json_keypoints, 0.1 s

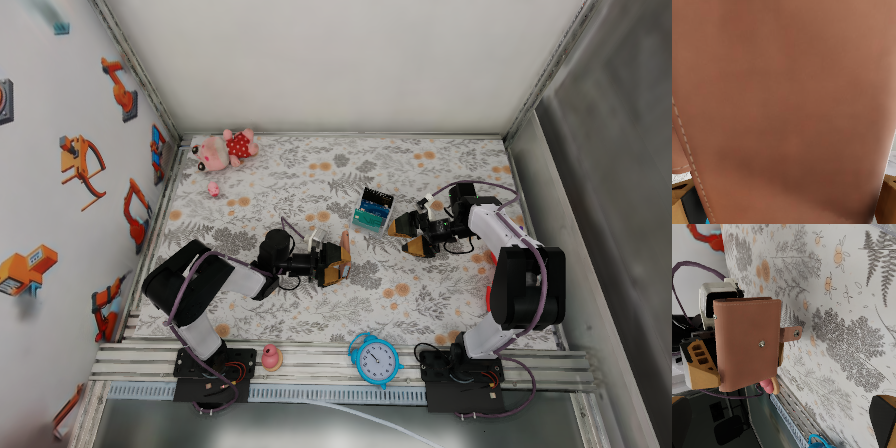R 284 -157 137, -1 88 -48, -4 -48 -88, 92. L 220 -15 112, 2 -99 -15, 13 -15 98, 78. Camera -118 -12 946, 48 2 -87, 2 -100 -1
{"right": {"points": [284.9, -262.3, 194.5, 286.0, -130.0, 186.8, 281.8, -183.5, 88.0]}, "left": {"points": [217.6, 103.3, 130.2, 226.2, -22.5, 160.2, 213.9, -8.2, 64.3]}}

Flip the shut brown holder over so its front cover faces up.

{"right": {"points": [284.6, -257.9, 195.4, 284.6, -125.3, 191.4, 283.4, -176.5, 90.7]}, "left": {"points": [218.0, 114.6, 139.2, 219.7, -5.8, 184.6, 217.4, -4.9, 91.6]}}
